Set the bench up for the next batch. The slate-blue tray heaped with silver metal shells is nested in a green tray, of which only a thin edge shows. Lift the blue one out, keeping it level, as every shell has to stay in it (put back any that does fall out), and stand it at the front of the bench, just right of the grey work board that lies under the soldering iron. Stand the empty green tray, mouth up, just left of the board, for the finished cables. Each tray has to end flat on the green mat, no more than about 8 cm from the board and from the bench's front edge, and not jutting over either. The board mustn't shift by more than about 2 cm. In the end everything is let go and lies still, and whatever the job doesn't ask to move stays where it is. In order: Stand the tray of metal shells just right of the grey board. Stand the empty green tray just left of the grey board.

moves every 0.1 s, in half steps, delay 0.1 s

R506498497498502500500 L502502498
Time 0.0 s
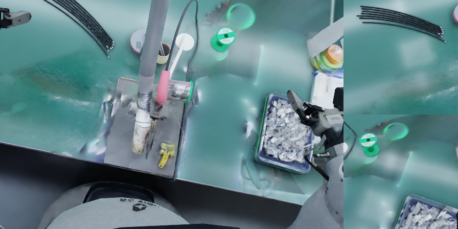C572 R605648313491527596600500509126e602695210 L438639344535559573591497458126e377647246

R509496493494504501500 L505502493498498500500
R520490486490506499500e554464476 L510506485494496503500e484460488
R530484480486510500500e569448468 L516506480493496505500e480444486
R547486472478516499500 L517512474489492507495
R551482468476516501500 L524514467489490505495
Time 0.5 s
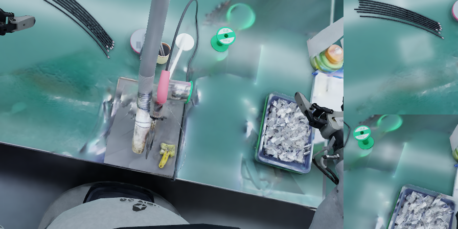C572 R610647309496537593600501503126e611687206 L440640341532562571592496462126e375641245

R556472465476518499500e579404467 L528510463489492507494
R558472463474518499500e587374438 L530512460487492508500e491414495
R562478461470520497500 L528510461487490508495e502450516
R560480463472520499500 L522510463487490510500
R538488478484512498500 L526504477492498503500
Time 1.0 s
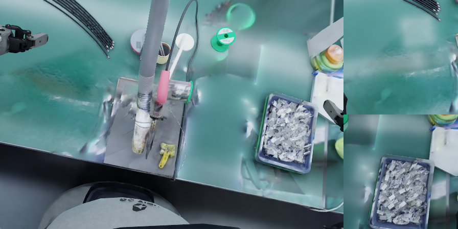C572 R624641299510560579599501486126e628661197 L447644330519574565596498473117e375629248

R532490482486510500500 L524502481494498503500
R532492478482512502500e513424472 L518506480493494505500e509488523
R538488478482512500500 L526504477494496503500e506478517
R523496487488506499500 L511502487
R519498490490506499500 L509502487496498502494
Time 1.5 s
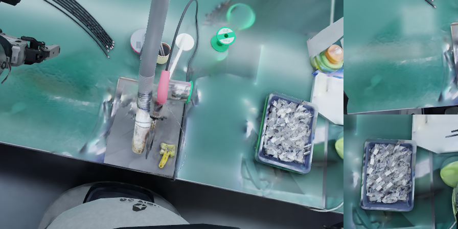C572 R631638295516569571598499479126e632645191 L451645326516577561597499476116e377629254

R517500492496504500500 L509504487494496503494
R512502497 L505500493
R506502497
hold
hold
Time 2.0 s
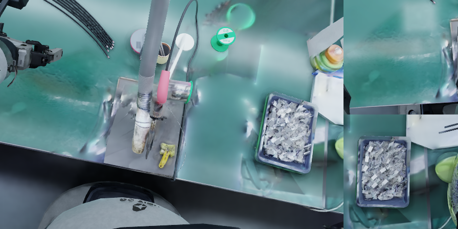C572 R634638293518570569597499477126e632642190 L452646324514579560598500478111e378626255

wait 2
R498502502e500500502
R491508507498496502500e500496504
R482514514494492503500e503492510
R476522521492490503500e504488516
R469530526491486505500e504486520
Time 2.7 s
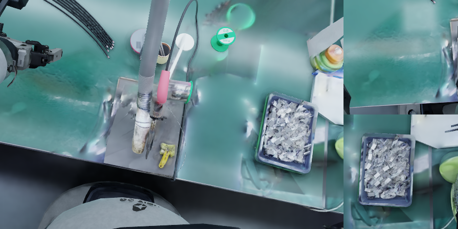C572 R630641296513573567598500481126e632641191 L452646324514579560598500478111e378626255

R465536528487484508500e505482522
R465540528485484508500e505476526
R465546524483486508500e503472524
R466550520481486508500e503468522
R474546517483486508500e500460518
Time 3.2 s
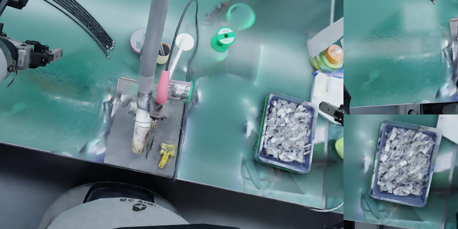C572 R620653302497582557600507496126e633635196 L452646324514579560598500478111e378626255

R485544510483490506500e500456514
R496544502481496506500e497456510
R504544498481500506500e495456509
R515540492483502506500e494456503
R527536487485506506500e492454497
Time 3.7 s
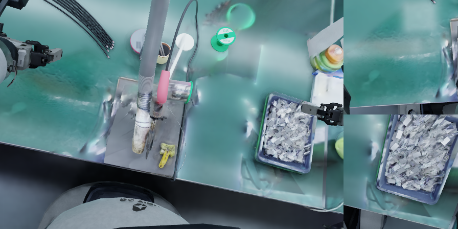C572 R618663302488589544599514499126e632626199 L452646324514579560598500478111e378626255

R540530481487510506500e491456493
R548524476489514505500e489458489
R553518474491516505500e488460485
R557514471493516505500e488462483
R559510471495518505500e488468483
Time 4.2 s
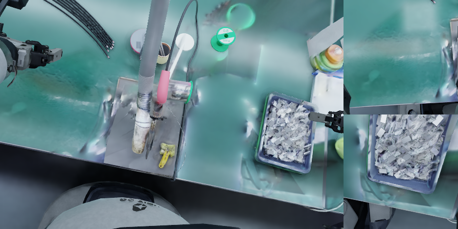C572 R628671296485593535597521487126e629615197 L452646324514579560598500478111e378626255

R557506469496518502500e488472481
R551502472498516502500e490476483
R544500477498514502500e490482485
R534498482498512500500e493486489
R521498490500508500500e495492493
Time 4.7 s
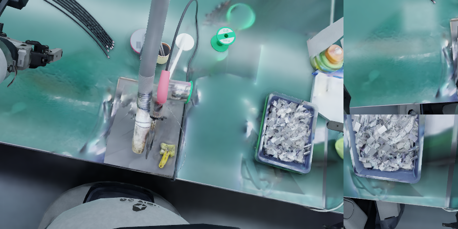C572 R638672290486593534594523475126e627610194 L452646324514579560598500478111e378626255

R511496495e497496494
R506498499
R504496500
R502498500
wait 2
R500506502500500500460
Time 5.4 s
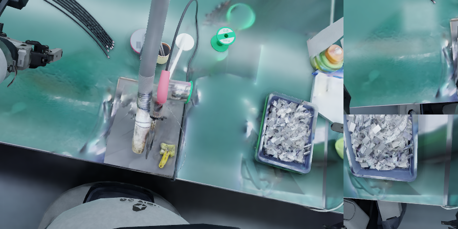C572 R640672289487593535593523473126e627609193 L452646324514579560598500478111e378626255

R500516502498498500460
R498538500496498504460
R496552500497498506460
R496564500495498509460e507512521
R496570500493498509460e507512527
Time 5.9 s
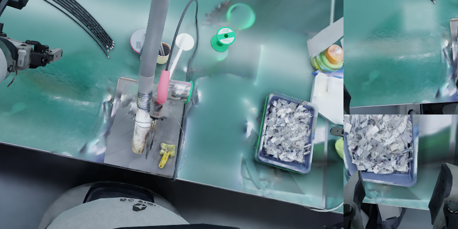C572 R639681290483593533593527474053e628612195 L452646324514579560598500478111e378626255

R500568498491498507460
R496556500495498507473
R498546502496500504488
R498528500
R500522500498500502500
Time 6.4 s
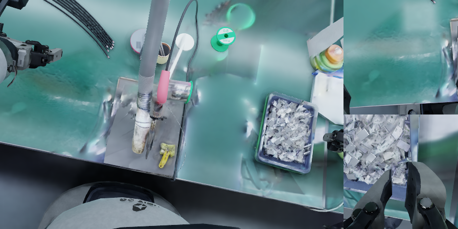C572 R639693290478593528592529474012e630615200 L452646324514579560598500478111e378626255

R498522500498498504500
R498524498
R500520500
R500516500498500502500
R500516500
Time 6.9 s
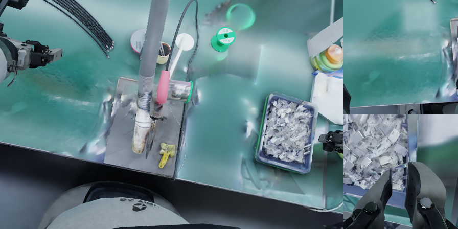C572 R639697291476593527592531475012e630617202 L452646324514579560598500478111e378626255

R498514500
R498514500498500502500
R498514500
R500510498
R500504498
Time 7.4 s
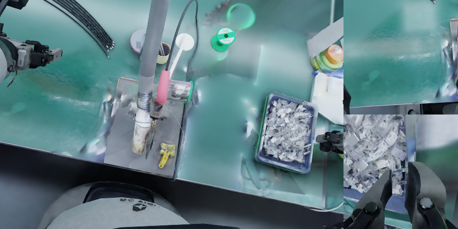C572 R639700291475593526591532474012e631617204 L452646324514579560598500478111e378626255

hold
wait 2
R502506502500500502500
R503508506
R503510506500500504500
R503510506
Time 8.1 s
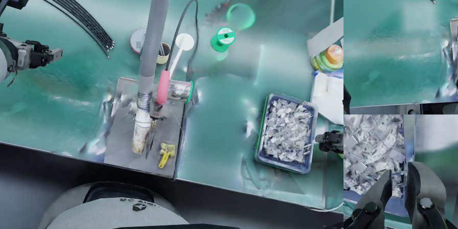C572 R639701291473593527591533475012e631618205 L452646324514579560598500478111e378626255

R503510508500502504500
R503508508
R503510506500500502500
R500510504
R500510504500500502500
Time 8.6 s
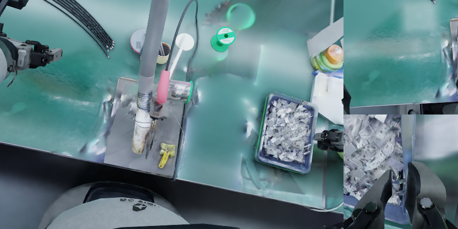C572 R639704293471592527590536474012e631619207 L452646324514579560598500478111e378626255

R498510504
R496510502
R496510502
R496508502
R496508500
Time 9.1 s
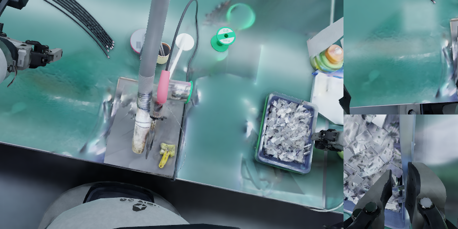C572 R639706293471591528590537474012e631620208 L452646324514579560598500478111e378626255

R496506502
R494508501
R494508501
R496508500
R496508500
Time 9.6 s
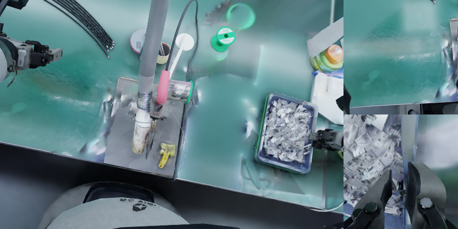C572 R638707294470591528590537475012e631620208 L452646324514579560598500478111e378626255

R496508500
R496508500
R496508500
R500500500
R500500500
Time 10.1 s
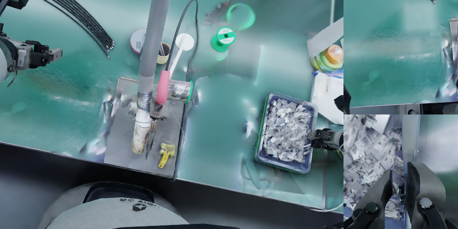C572 R637708295471591528590537475012e631620209 L452646324514579560598500478111e378626255

hold
hold
R504502500502500500488
R506504499502500500488
hold
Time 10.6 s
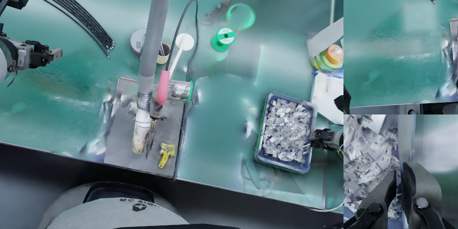C572 R638708294471591528590537475003e631620209 L452646324514579560598500478111e378626255

hold
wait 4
R500494500
R500484500500500504497
R500462500
R498444504503500506497
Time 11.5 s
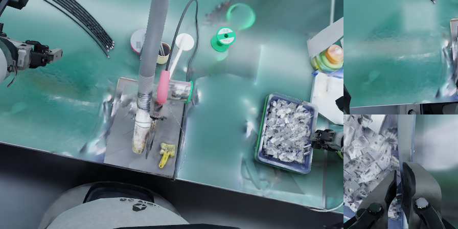C572 R638706293469591528589538475004e631620208 L452646324514579560598500478111e378626255

R485434506505500505497
R474434505
R450458504502496500497
R436482503
R428494500500494502497
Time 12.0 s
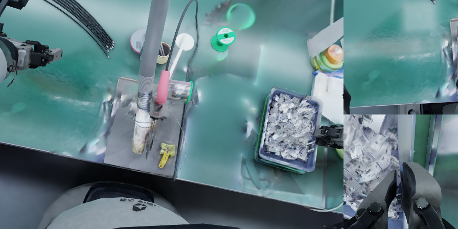C572 R632696294468590529588540475004e631618204 L452646324514579560598500478111e378626255

R428494502500492502497
R428494502500494500497
R428494502502494500497
R428492500502494502497
R428494500500494500497
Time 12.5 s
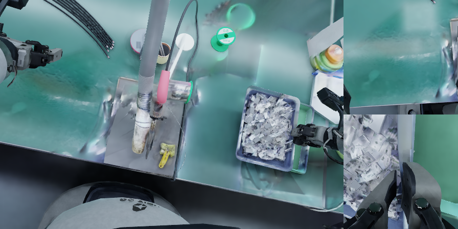C572 R613696294466590528589540479004e630617202 L452646324514579560598500478111e378626255

R428494500
R428496500500494500497
R427498498500492502497
R429498498500494500497
R456496499
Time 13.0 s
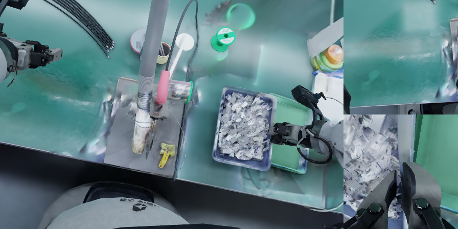C572 R597696295465590527590540482004e630615204 L452646324514579560598500478111e378626255

R464506498500496500497
R466516500
R461516496498496502497
R475508497
R488510499
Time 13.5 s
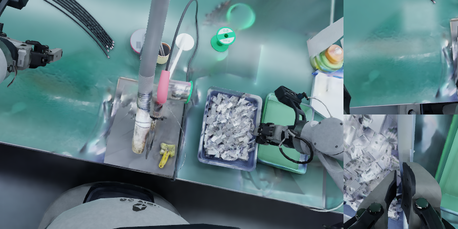C572 R589699294464590526590540484004e629614207 L452646324514579560598500478111e378626255

R492516499
R494516499
R494512499
R494508501
R494508501
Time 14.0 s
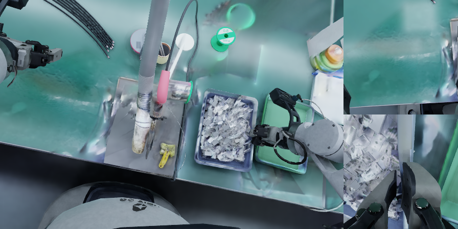C572 R588703294464590526590540484004e630615209 L452646324514579560598500478111e378626255

R496508500
R496508500
R496504500
hold
R496496502
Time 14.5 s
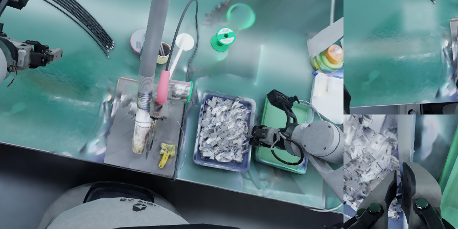C572 R587705294464590526590540484004e630615209 L452646324514579560598500478111e378626255

R496496502
R498496502
R498496500
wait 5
R500504500
R500510500
R500510500
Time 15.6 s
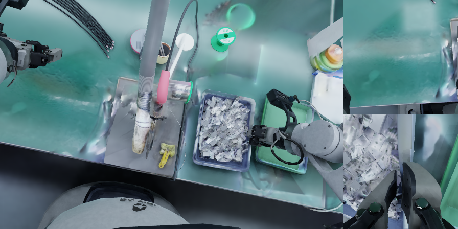C572 R587705294464590526590541484004e630615210 L452646324514579560598500478111e378626255

R500510500
R502510502
R502512500
R502510502
R500510502
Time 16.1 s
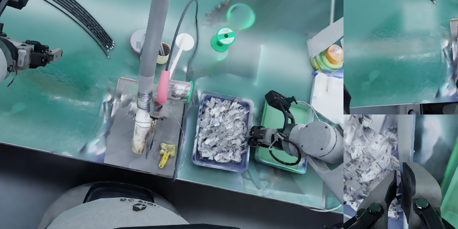C572 R587708294464590525590541484004e630616211 L452646324514579560598500478111e378626255

R502510502
R502510500
R502510500
R502510500
R502512500
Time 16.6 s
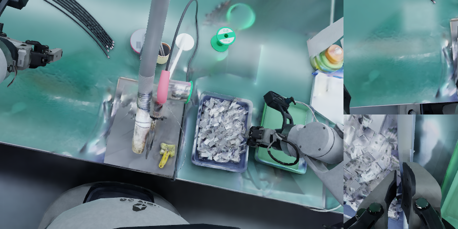C572 R587709295464590526590541485004e630616211 L452646324514579560598500478111e378626255

R500500500
R500500500
hold
hold
hold
